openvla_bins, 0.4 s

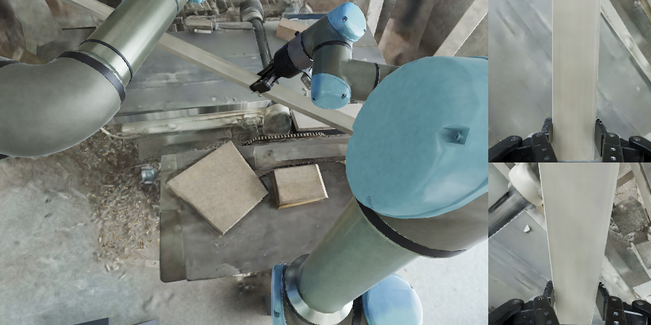R 39 -228 822, -53 14 83, -46 78 -43, 48. L -266 -381 864, -15 41 90, -45 78 -43, 48. Camera 799, 10 -43 -90

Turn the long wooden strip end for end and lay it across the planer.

144 120 134 128 125 121 24 139 129 130 129 124 119 22
